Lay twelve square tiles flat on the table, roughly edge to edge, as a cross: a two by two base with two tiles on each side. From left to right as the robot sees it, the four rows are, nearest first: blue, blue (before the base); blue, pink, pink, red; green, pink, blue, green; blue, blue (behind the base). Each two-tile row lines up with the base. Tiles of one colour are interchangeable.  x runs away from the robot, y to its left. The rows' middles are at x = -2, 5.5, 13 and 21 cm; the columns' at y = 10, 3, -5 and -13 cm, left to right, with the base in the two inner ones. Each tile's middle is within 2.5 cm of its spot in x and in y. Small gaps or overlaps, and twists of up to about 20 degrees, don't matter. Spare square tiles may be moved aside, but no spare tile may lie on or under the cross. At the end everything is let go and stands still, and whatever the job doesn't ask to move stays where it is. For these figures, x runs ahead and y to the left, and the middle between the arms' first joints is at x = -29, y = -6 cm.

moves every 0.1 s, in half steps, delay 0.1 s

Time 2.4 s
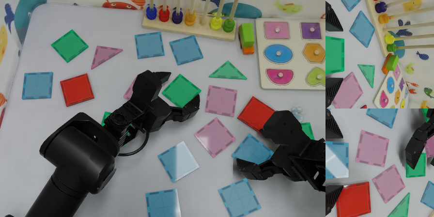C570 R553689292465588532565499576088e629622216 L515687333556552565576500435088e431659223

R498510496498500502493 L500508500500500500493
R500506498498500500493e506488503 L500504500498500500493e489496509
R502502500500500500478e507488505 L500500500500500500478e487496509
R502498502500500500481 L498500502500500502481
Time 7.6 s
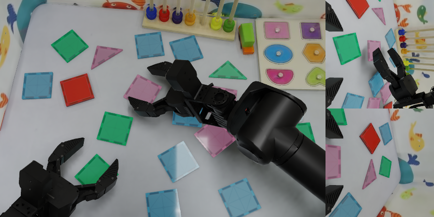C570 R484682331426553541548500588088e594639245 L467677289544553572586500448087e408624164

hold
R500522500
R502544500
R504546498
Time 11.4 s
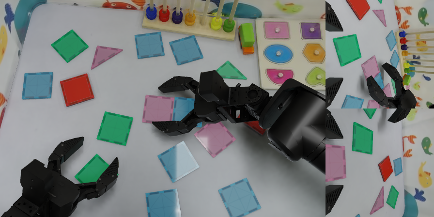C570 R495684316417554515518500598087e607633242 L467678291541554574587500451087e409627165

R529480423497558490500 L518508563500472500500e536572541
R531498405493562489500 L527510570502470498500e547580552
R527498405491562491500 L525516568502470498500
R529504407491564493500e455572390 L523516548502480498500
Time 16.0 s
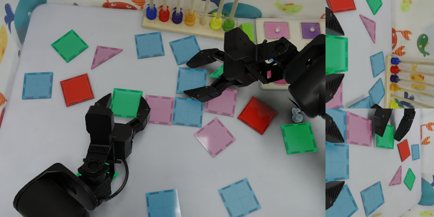C570 R515686336426567508511500599074e604624254 L478685323509552585599500489074e426656196

R500510502502500500514 L500510498500500500514
R500506500500500500513 L500506496498500500512e485496508
R500492500500500500512 L500492498500500500512e483498510
R500480500500500500507 L500478502500500500507
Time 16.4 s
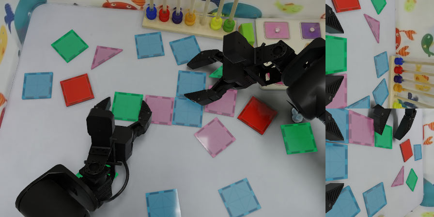C570 R515688336426567508511500599083e604625253 L478687323509553584599500490083e425655196

R507462485500510498500 L480462506500498500500
R515454472500522496500 L455450512
R524468441499538492500 L412460523502492502500
R532486418497550490500 L384478529502490500500
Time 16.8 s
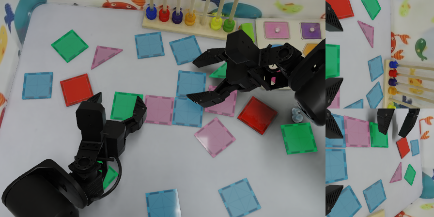C570 R518682332430569517524500597088e610624249 L472681325508553584600499491087e422654197

R534498400495552490500 L368494529500488502500
R535500402495554490500 L366498529500488502500
R535506402491554491500 L366502529500488502500
R535510404491556493500e459586410 L366508529500488502500
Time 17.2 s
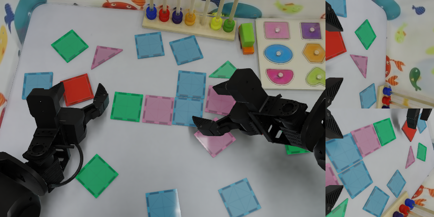C570 R526681315448575541561499580088e617629233 L448678331503553585600499497087e416651196

R523512431494540497500e461570427 L368514527498488502500
R511516451492524501500 L368516527498490500500
R510510481496512498500 L402516522500492500500
R499504492 L433516515500494502500
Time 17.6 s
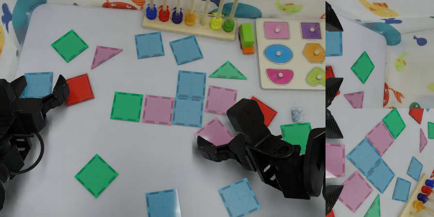C570 R531684303462579548579500562088e612640221 L423681336497553585600499504087e410649197

Re513488505 L472512505
Re515488505 L488502501
R506502499
hold
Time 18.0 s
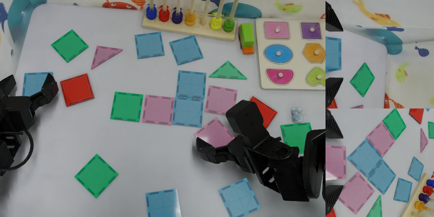C570 R530684303462579548579500561088e612639221 L418683337495553585600500506087e409648198

hold
hold
hold
hold
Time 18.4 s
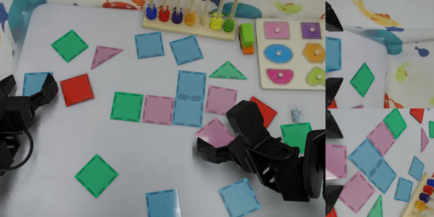C570 R531684303462579548579500561088e613639221 L417683337495553585600500506087e409648198

R500520500 L500522500
R500540500502498500500 L500542502
R499540494 L502544498
R501528492 L502528498
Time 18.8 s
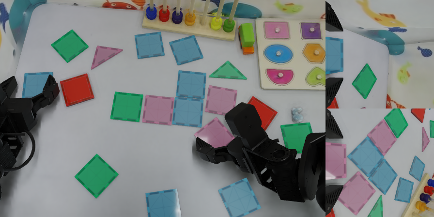C570 R531688303462578550579499562088e614639219 L417687338495553585600500506087e410648198

R500512498498500500493 L502512500500498500493
R502508498498500500493 L504506498500498498493
R500504498498500500478 L502502500500500498478
R500502498500500500481 L500500500500500500481
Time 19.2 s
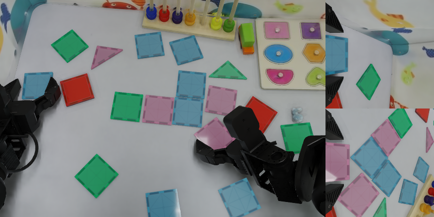C570 R531690303462579549579500562081e614639219 L417689338495553585600500506081e411649197

R502492500500500500487 L500490500500500500487
R502480500500500500492 L500480500500500500491
R492462501500490500482 L521456488500502500482
R480450498502478500482 L542442476500504500482
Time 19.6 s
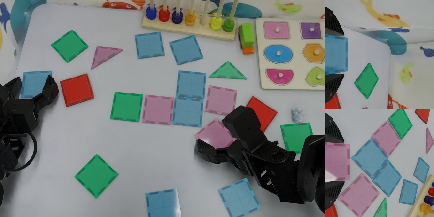C570 R530688302461579547578500563074e614638220 L418686337495553585600500506074e411649197

R465462495502462500483 L582454454502506500482
R455482488502448500490 L608476435500508500490
R455496488502444500490 L629498423498512498490
R456502486502444498490 L626500427500512500490
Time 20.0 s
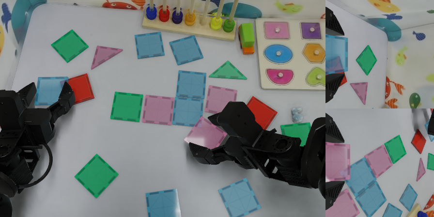C570 R522682299447578534555501583074e617631229 L434678328498553585600500502074e413648190

R458506486502444496490 L627506425498512498490
R456506484502442498490 L629508425498512498490
R471508491502458498490 L629512425500512498490
R485510495500476498490 L631516423498512496490
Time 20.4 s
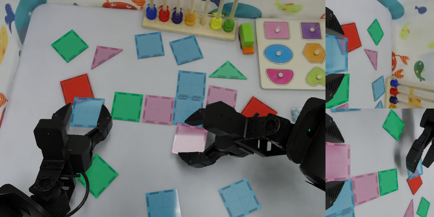C570 R513683296439578511518500598074e619623239 L458679314503552585600502495074e417646182

R492506499500490500490 L599520440498510496490
L565518462498506496490
L526516481
L511508493
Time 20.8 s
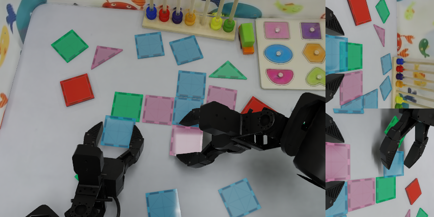C570 R511684295438578507511500599074e618622241 L475682304509553584599500490074e419645178

hold
hold
hold
hold
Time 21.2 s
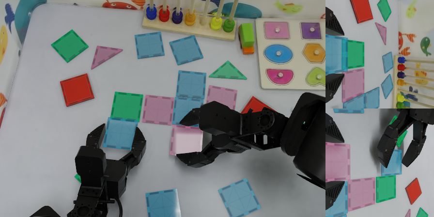C570 R511684295438578507511500599074e618622241 L476682303509553584599500490074e419645178

R500514500 L500520500
R502528500 L500540498
R502530496 L502540496
R502520496 L502526496
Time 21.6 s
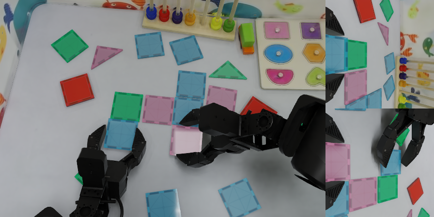C570 R511687296438578507511499599074e618622241 L476687303508553584600500490074e419645178

R500510498498500500514 L502510498500502500514
R500504500498500498513 L502504498500502500512
R500490498500498500512 L502492498500500500512
R500476498500498500507 L502482498500500500507
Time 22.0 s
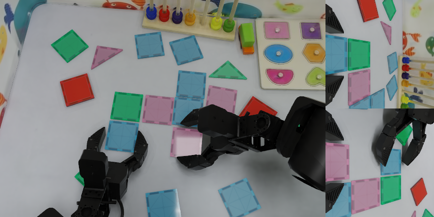C570 R511689296439579507511500599083e618623241 L476688303509553584599500490083e420645178

R515462507500506498500 L506460522500498500500
R530452519500512496500 L510444545500494500500
R560464536499520494500 L520448597504490500500
R581478546501526492500 L529468628502486498500
